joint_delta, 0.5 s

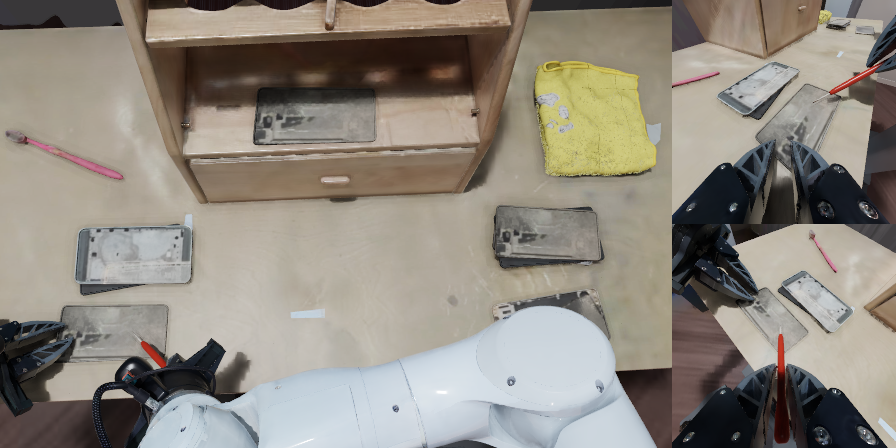R joints -31 -89 -11 -100 106 28 -66, 282 210 61, 37 40 -84, 76 -65 3, 11. L joints 114 -28 -91 -80 -29 -7 -56, 336 372 14, 42 -62 -66, -83 -56 -1, 19. Camera 234 8 835, 30 -3 -96, -4 -100 2

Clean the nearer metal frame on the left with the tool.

R489459504570469510563489 L502500502500501502500499
